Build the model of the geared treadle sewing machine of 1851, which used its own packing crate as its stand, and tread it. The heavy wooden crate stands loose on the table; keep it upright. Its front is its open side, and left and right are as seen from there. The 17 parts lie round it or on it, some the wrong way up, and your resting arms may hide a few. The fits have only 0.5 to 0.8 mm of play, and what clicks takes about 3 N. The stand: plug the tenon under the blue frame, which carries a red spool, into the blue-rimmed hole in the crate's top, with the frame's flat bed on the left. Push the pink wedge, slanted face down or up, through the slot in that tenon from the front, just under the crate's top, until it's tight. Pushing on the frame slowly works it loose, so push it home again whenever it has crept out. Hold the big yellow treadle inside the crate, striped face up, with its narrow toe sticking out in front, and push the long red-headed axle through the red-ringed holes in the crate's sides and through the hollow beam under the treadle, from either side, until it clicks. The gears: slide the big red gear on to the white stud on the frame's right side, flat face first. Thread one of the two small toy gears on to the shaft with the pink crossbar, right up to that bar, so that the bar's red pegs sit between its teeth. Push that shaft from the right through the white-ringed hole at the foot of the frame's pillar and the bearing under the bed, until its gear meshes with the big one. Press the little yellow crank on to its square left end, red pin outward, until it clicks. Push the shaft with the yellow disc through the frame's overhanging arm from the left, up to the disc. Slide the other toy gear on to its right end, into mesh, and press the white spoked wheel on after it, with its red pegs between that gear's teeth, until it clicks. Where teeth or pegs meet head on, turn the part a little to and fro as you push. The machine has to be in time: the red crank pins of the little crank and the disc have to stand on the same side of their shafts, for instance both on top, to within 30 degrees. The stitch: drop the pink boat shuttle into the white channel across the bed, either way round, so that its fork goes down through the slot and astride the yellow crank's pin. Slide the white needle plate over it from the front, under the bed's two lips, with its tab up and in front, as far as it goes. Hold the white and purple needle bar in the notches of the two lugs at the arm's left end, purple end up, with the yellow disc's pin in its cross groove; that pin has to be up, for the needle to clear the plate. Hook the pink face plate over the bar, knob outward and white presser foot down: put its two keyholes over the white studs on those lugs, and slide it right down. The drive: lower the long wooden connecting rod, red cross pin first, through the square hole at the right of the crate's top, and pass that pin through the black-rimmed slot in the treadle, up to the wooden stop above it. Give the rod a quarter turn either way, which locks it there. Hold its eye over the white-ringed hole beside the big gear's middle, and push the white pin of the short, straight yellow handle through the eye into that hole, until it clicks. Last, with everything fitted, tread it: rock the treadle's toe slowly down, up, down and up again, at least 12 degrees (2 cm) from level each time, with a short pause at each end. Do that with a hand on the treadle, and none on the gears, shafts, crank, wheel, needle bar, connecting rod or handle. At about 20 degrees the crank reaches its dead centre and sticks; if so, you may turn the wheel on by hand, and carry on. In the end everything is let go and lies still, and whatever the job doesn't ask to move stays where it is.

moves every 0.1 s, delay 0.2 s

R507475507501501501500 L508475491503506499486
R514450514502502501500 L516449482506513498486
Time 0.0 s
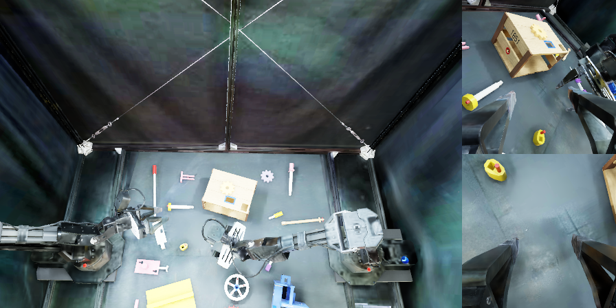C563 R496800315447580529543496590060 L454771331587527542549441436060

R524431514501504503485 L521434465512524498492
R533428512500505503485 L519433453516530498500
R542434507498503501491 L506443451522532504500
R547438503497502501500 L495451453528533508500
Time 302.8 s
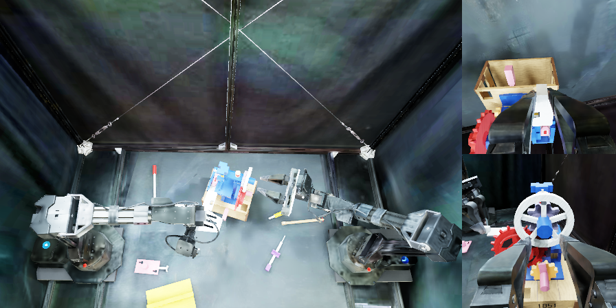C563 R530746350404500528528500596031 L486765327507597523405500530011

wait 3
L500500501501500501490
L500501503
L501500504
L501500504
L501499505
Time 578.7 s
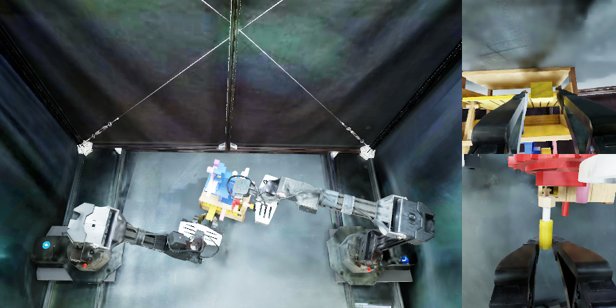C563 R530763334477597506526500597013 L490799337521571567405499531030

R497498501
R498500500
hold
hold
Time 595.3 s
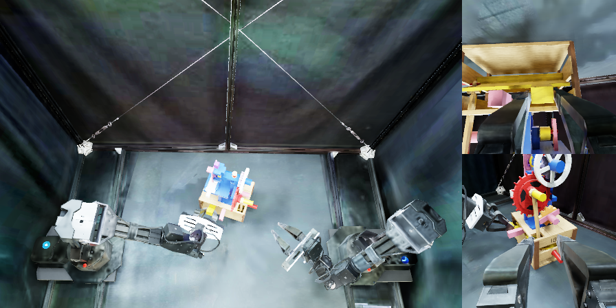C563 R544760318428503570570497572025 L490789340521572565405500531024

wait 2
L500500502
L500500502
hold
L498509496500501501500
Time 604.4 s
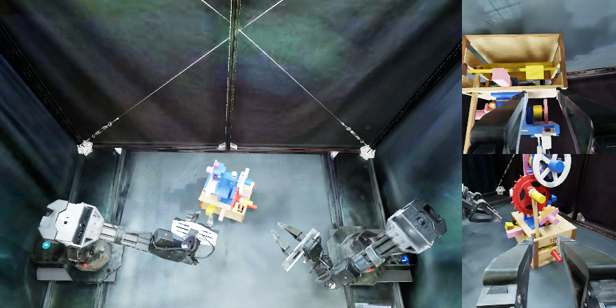C563 R544760318428503570570497572025 L486781333521572567404501529032

L504500495
L503500496
L501501498
hold
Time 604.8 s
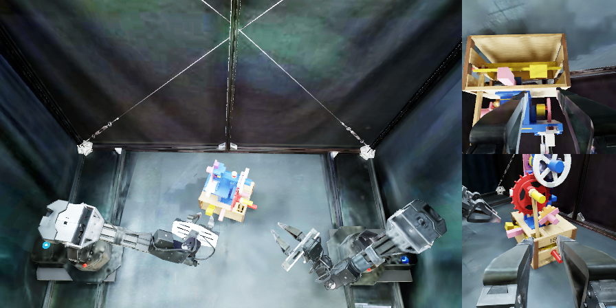C563 R544760318428503570570497572025 L487780332522572566405501531032

hold
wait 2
L503505493509498501500
L505509486518497501500
L516515482526499496468
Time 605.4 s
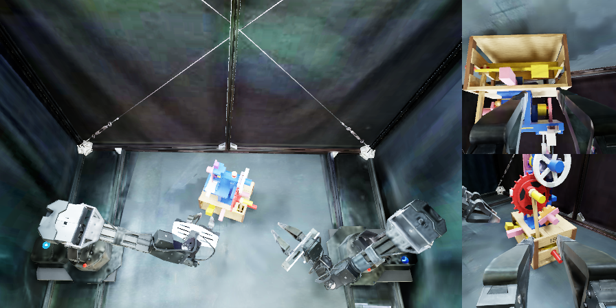C563 R544760318428503570570497572025 L487780332522571567405500531032

L525519484530501492468
L527513495525503490483
L525506504519504491500
L515500507511503494500
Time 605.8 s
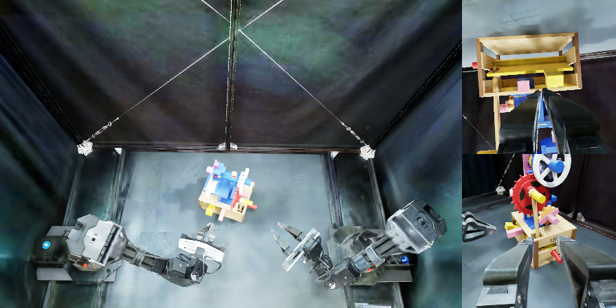C563 R544760318428503570570497572025 L493786326524548584404497529000

L506498506505501497500
L501498505
L500498505
L499498505
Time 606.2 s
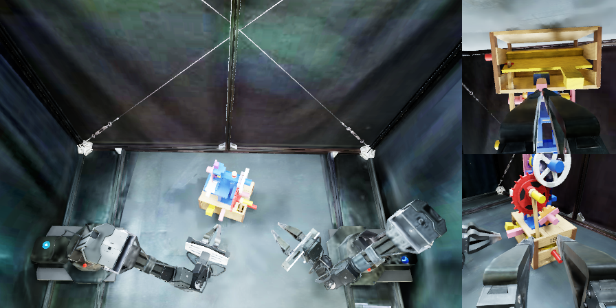C563 R544760318428503570570497572025 L498788326530536588406499533000

L499499506
L499499505
L499499503
hold
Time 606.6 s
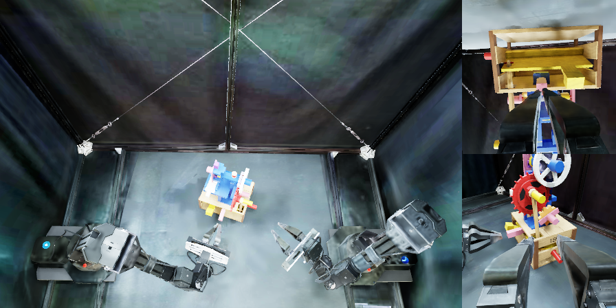C563 R544760318428503570570497572025 L498787327530535589405499532000

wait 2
L501501503500501501500
L503502505
L502502505
L502501505
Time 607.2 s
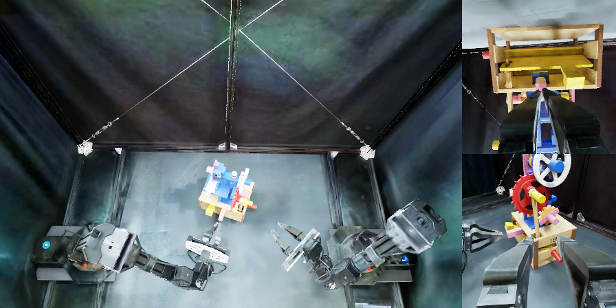C563 R544760318428503570570497572025 L498787328530535589405500532000

L502501504501501502500
L502501504
L501501504
L500500504500500500500
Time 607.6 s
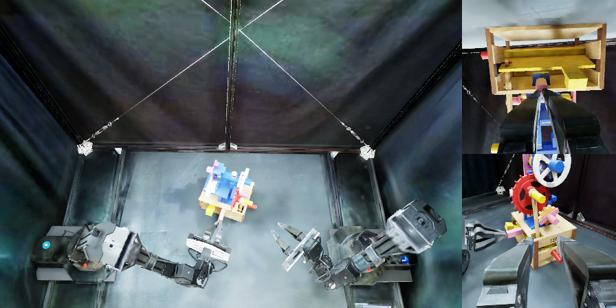C563 R544760318428503570570497572025 L499787329530535589405499532000

L500499504
L500500504
L499500503
L499499503
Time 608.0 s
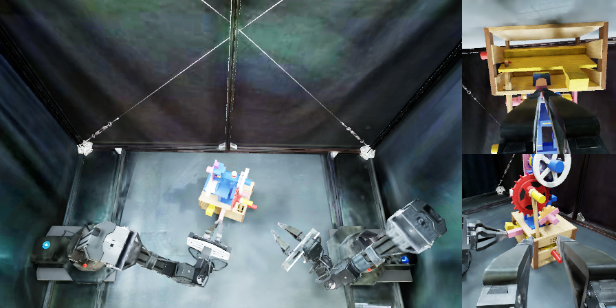C563 R544760318428503570570497572025 L499787330531535589406499533000

L499500503
L499499503
L499499503
L499499503
L500500500
L500500500
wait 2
L496501493
L492502487
L491502482
L492502479
L495502480
L497501482
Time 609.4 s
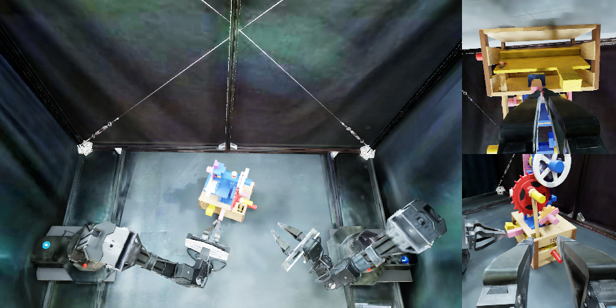C563 R544760318428503570570497572025 L497788329528535589405499531000

L499499483
L500499482
L501499481
L502498481
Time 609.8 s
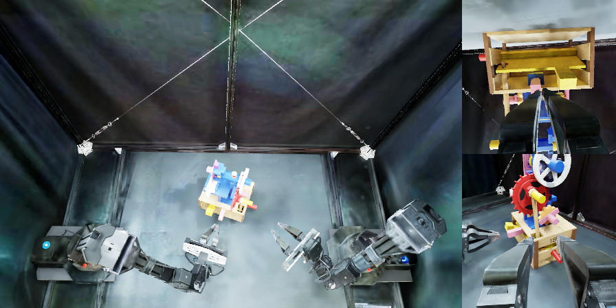C563 R544760318428503570570497572025 L496788326528534590405499531000

L503498483
L503499486
L504499488
L503499489
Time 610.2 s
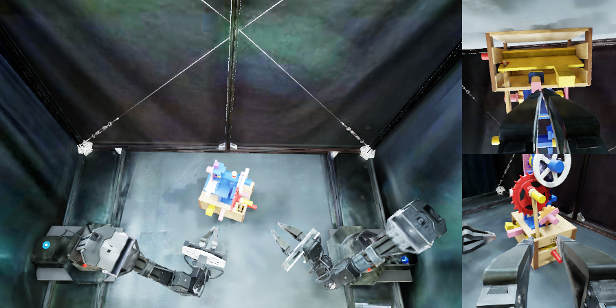C563 R544760318428503570570497572025 L495788324528534590405499530000

L503500489
L504499489
L503500491
L502501495
L500501498
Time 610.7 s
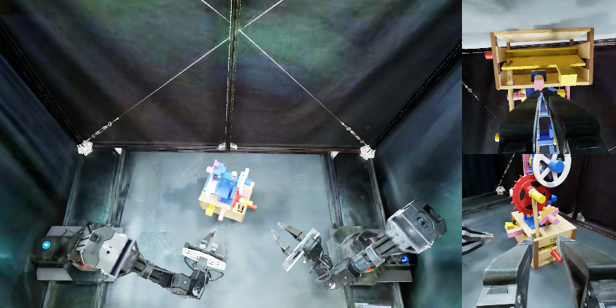C563 R544760318428503570570497572025 L496787322529535589405499532000

hold
hold
R500500500500500500524 L497495490500501500540
R500500500500500500524 L494490482500501500540
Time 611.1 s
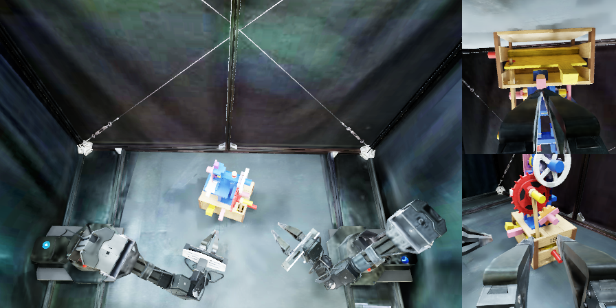C563 R544760318428503570570497572025 L496787321530535589405500532000

R500500500500500500514 L494487478499501499539
L496486484499500498519
L496489488499500499507
L495491490
